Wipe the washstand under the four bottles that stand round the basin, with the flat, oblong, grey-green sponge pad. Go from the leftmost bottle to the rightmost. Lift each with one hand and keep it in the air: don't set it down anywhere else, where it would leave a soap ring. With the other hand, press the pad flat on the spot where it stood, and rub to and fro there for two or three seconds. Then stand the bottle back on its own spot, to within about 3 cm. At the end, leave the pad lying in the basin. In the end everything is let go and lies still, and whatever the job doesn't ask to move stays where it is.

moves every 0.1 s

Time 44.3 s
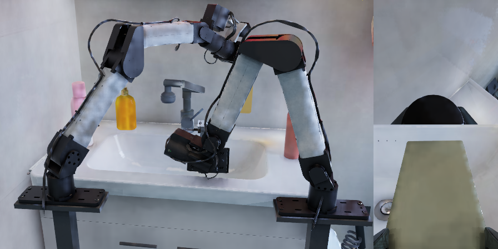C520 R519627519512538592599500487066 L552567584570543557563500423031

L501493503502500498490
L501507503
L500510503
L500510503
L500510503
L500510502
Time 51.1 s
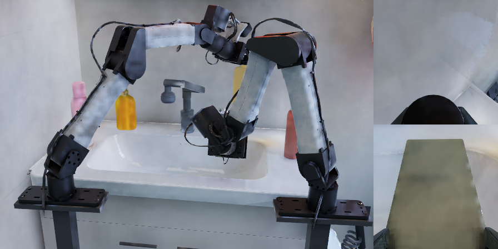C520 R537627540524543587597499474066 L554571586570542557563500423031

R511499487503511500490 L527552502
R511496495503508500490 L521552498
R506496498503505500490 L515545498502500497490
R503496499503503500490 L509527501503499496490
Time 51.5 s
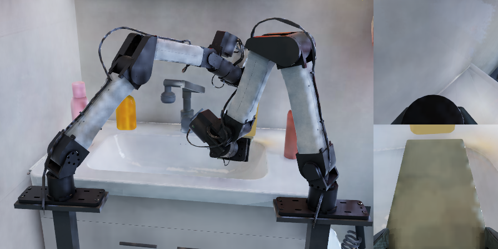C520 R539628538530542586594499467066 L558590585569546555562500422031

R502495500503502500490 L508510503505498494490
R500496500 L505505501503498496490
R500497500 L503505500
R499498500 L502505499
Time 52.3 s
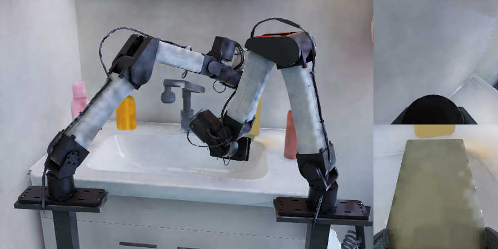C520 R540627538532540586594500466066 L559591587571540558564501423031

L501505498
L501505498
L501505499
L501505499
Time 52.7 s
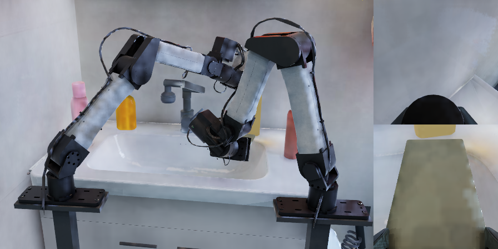C520 R540627538532540586594500466066 L560591587570540559564501423031

L501505499
L501505499
L501504499
L501504499
L500504499
L500504499
L500504499
L500504499
L500504499
L500504500
L500504500
L500504500
L500504499
L500504499
L499504499499500501540
L500503499499500501540
L499503499499500501538
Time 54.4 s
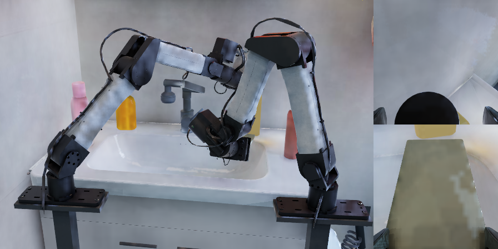C520 R540627538532540586594500466066 L560592586570540559564501423070

L498500500499500501508
L497497502
L497497502
L497497502
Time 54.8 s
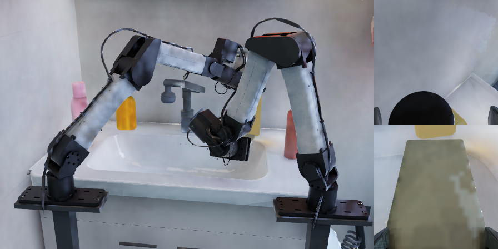C520 R540627538532540586594500466066 L561592586570541558564500423076

L498499501
L491494491
L485487482
L482480461499504501500
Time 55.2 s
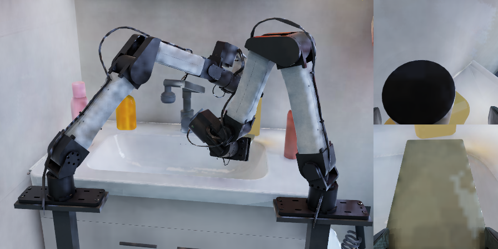C520 R540627538532540586594500466066 L557597583568546557564500423076

L484462445501506500500
L499453429501510499516
L513456418501513499516
L521475416499515501509
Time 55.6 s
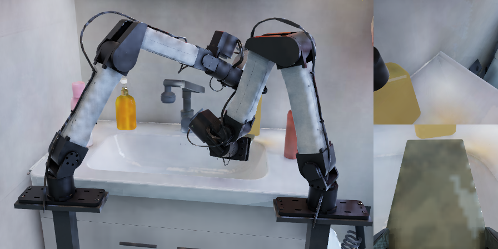C520 R540627538532540586594500466066 L558586562574546549555501417092

L521497418498514504500
L523518429498511504500
L525527438499509503500
L524523461500505500500
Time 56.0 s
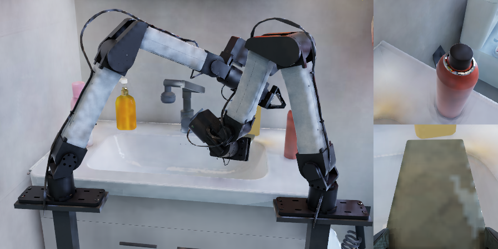C520 R540627538532540586594500466066 L568590536579551535541500409092

L525519482
L516516499
L507509508501497498500
L502497508502498497500
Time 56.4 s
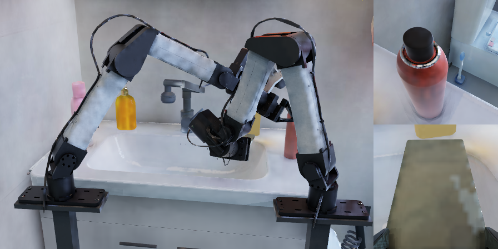C520 R540627538532540586594500466066 L573597532578552533539500408092

L502489507502498496500
L501491506502498497500
L501491506502498497500
L501492506502498497500
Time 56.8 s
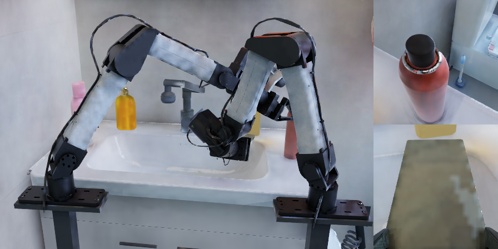C520 R540627538531540586594500466066 L573596532579551534540500408092

L500494505
L500496504
L499498502
L499499501
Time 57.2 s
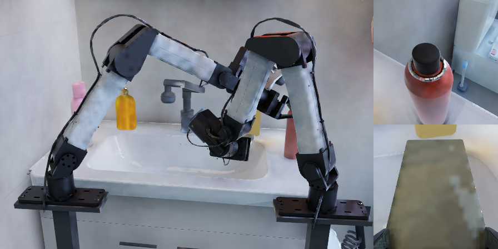C520 R540627538531540586594500466066 L574595533580549536541500409092

hold
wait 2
L507506505
L516512510
L527522516
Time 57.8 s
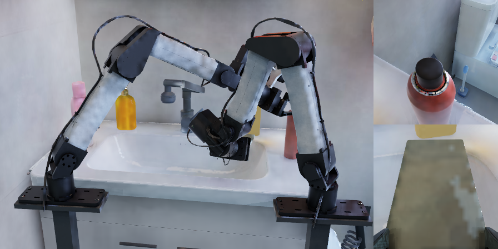C520 R540627538531540586594500466066 L577593536581546537541500409092

L533536519
L527540514498501504500
L519537508498502505500
L508525501498502505500
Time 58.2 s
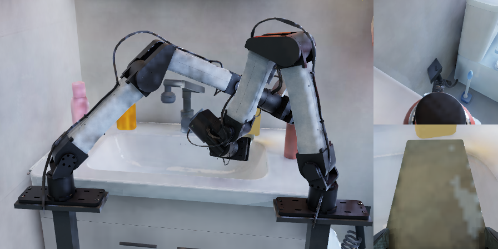C520 R540627538531540586594500466066 L585601541580546538542500409092

L504515498499502504500
L501512497499502503500
L500513497499502503500
L500515496498502504500
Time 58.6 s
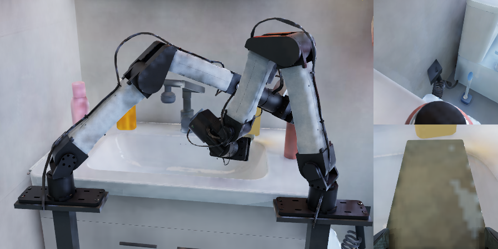C520 R540627538531540586594500466066 L586601542581546538542500409092

L500515497498502504500
L500514497499502504500
L500512497499501503500
L500508497
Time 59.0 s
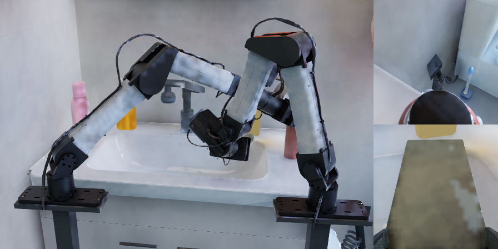C520 R540627538531540586594500466066 L586604541579548537542500409092

L500503498
hold
hold
hold
L501499499500501500460
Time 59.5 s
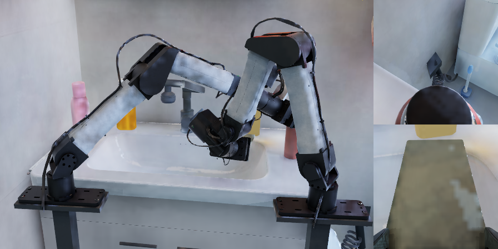C520 R540627538531540586594500466066 L586604541579549537542501409083

L501499499500501500460
L501499499500500500460
L500499500500500500460
L500499501500499500460
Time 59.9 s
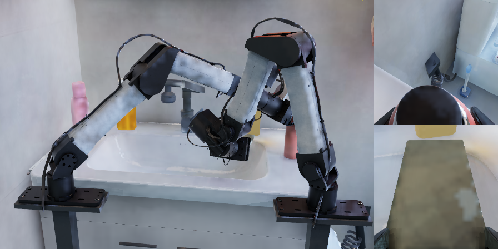C520 R540627538531540586594500466066 L586604541580549536541500409049

L500499501500499500460
L500500501500499500460
L500489500
L500478500
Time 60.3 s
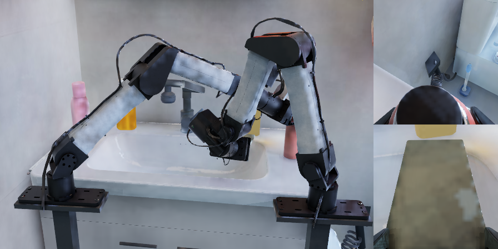C520 R540627538531540586594500466066 L586604541579550535541500409049

L498455504
L496433509
L486426525502500496490
L475431540502500496490
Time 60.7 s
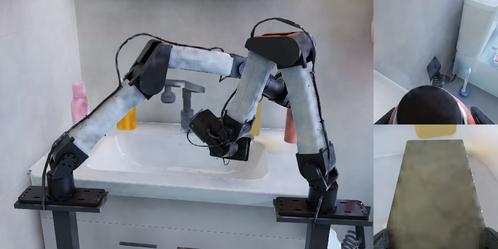C520 R540627538531540586594500466066 L586592542579551535541500409049

L468453544
L468463540
L481469520502501497490
L494468501503503495490
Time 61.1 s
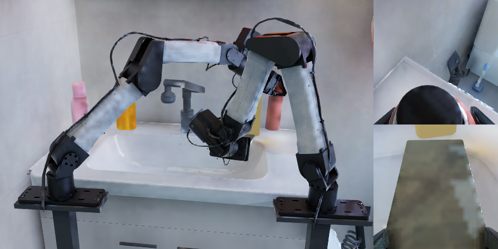C520 R540627538531540586594500466066 L575588559574555538545501411049

L503465491503504493490
L505464489503505492490
L504464491504504492490
L503463493504503492490
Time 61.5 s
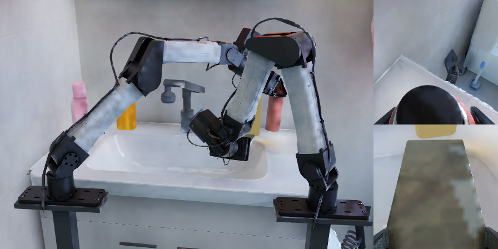C520 R540627538531540586594500466066 L575589558575555536543500410049

L502464495504502493490
L502466496504501493490
L502475498503501494490
L502487501502500496490
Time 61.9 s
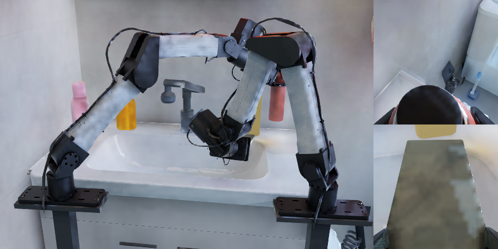C520 R540627538531540586594500466066 L575580556579550536542500409049

L501501502
L500510502
L499513502499499503490
L500510502
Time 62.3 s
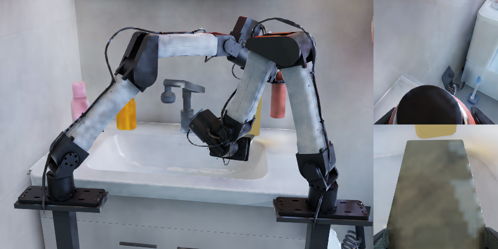C520 R540627538531540586594500466066 L576577556580547537541500409049

L500510502
L500509501
L500509501
L500509501
L500508501
L500507501
L501506501
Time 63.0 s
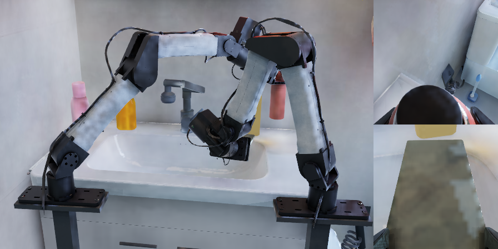C520 R540627538531540586594500466066 L576578556579549536541500409049

L501505501
L501503501
hold
L501497500
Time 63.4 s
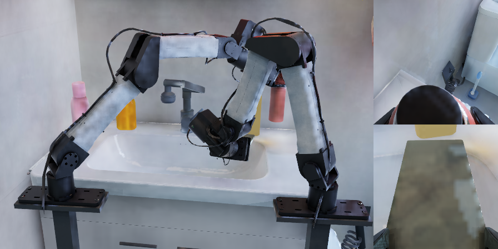C520 R540627538531540586594500466066 L576580556579550536542500409049

L501496500
L501497500
hold
hold
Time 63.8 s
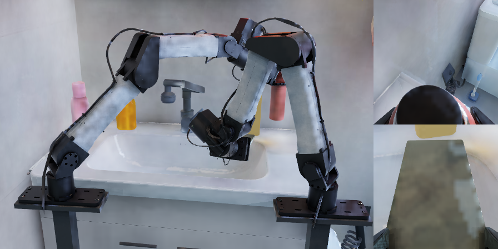C520 R540627538531540586594500466066 L576579556579549537542501409049

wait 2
R513498496501502500490
R527495492501503499490
R550491491503507499490
R565486493505509499490
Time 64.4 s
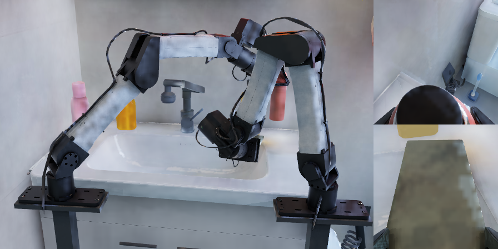C520 R549626534534540585593499463066 L576580556579549537542501409049

R575491499505512499490
R574496503504513500490
R560509507502510501490
R547518508501508503490
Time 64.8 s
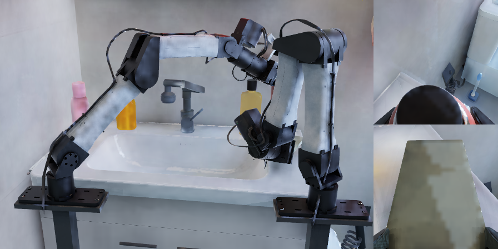C520 R575627532550538578585497448066 L576579556579549537542501409049

R525524509500503504490
R509525509499500505490
R508514520501498506490
R515507529501497505490
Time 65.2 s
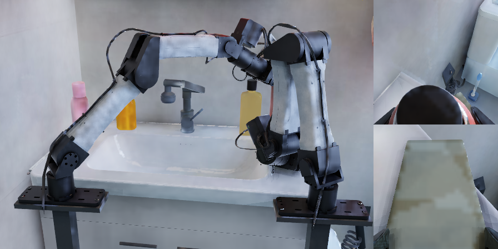C520 R582633535552539576583499444066 L576579556579549537542501409049

R503506514499497503490
R485508494498495501490
R469508476497495500490
R469508467497498501490
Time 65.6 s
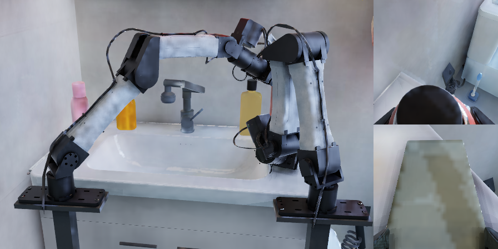C520 R577632535547539579586501448066 L576579556579549537542501409049

R495508483497502500490
R521508502497505500490
R537508519497505499490
R535508527497502499490
